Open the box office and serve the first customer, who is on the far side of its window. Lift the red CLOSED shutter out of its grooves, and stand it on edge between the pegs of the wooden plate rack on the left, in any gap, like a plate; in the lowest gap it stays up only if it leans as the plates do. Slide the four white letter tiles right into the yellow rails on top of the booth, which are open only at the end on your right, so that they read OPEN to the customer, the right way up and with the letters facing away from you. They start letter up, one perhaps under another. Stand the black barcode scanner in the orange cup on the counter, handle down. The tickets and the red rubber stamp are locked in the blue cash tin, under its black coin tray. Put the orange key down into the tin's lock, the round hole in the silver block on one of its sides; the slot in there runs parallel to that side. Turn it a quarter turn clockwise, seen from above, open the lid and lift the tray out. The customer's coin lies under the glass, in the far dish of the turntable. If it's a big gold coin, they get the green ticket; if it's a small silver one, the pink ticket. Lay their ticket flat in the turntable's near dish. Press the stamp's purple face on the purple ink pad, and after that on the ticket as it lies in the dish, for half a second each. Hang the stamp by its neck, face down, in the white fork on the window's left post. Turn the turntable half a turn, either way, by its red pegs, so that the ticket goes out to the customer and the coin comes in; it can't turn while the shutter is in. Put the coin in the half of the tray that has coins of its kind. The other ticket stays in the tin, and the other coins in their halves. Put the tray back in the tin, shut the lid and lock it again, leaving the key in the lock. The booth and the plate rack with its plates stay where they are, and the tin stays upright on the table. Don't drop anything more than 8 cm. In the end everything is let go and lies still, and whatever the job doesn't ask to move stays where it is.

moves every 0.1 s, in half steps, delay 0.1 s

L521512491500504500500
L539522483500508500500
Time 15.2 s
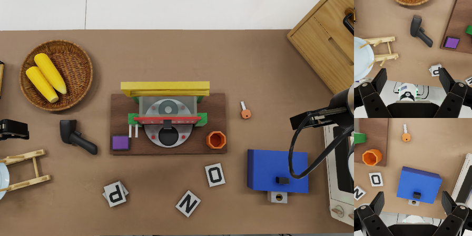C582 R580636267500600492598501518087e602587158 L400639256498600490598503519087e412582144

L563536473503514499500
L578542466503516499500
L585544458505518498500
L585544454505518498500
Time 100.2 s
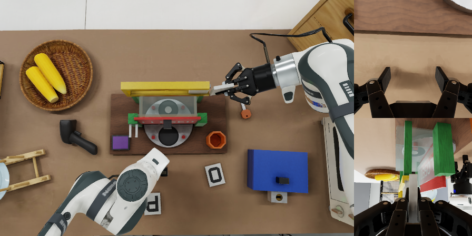C582 R530675296414548483519500402010e596609193 L474719230498600500600502507076e425585150

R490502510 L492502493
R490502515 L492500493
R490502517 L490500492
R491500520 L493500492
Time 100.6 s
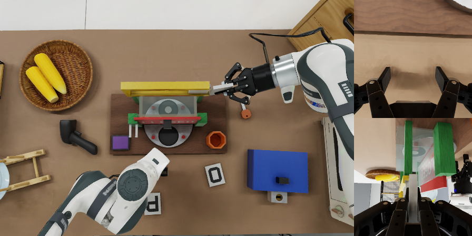C582 R530675297414549484519500402010e596609193 L474720230498600500600502506076e425585150

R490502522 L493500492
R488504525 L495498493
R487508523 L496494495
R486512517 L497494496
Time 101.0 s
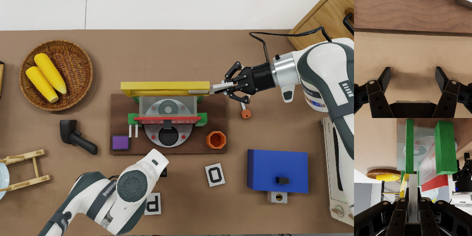C582 R530674297414549484518500402010e596609193 L474721230498600500600502507076e425585150

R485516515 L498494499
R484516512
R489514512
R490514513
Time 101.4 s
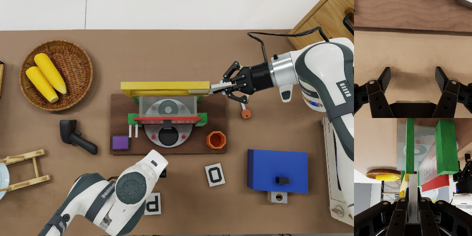C582 R529675297414549484519500402010e596609193 L473720229498600501600502507076e425584149

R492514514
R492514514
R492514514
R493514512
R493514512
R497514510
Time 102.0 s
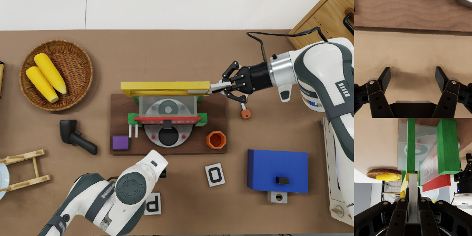C582 R528675298414548484518500402010e595609193 L473720229498600501600502507076e425584149

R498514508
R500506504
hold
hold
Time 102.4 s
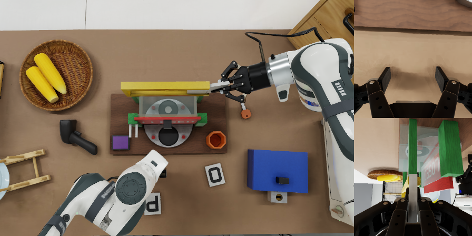C582 R527676298414548485518500402010e595610193 L473720229498600501600502507076e425584149

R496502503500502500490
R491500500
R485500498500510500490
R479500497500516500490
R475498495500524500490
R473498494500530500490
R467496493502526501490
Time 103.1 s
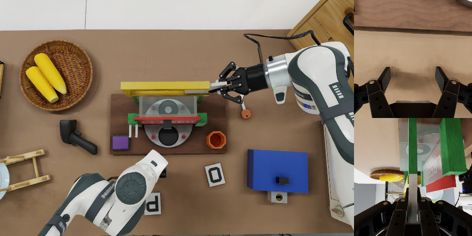C582 R525676298413548489512499401010e594608191 L473720229498600500600502507076e425584149

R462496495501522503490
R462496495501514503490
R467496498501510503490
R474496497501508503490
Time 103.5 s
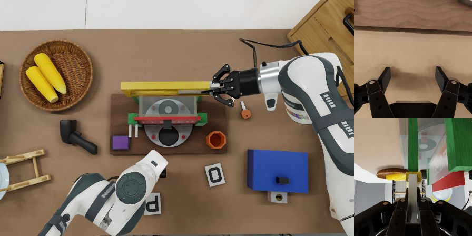C582 R518676297412547495505499400010e592605188 L473720229497600500600502507076e425584149

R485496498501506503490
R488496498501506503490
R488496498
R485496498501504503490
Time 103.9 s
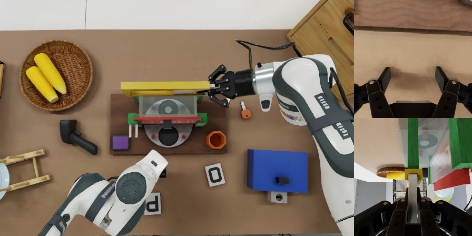C582 R516676297412546496504499400010e592605188 L473720229497600500600502507076e425584149

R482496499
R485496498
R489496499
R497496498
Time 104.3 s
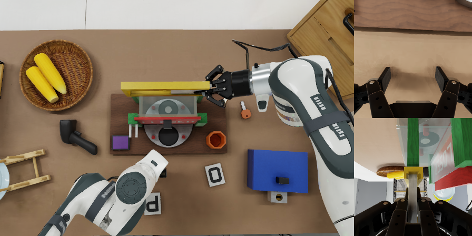C582 R514676297411546496504499400010e591605188 L473720229498600500600502507076e425584149

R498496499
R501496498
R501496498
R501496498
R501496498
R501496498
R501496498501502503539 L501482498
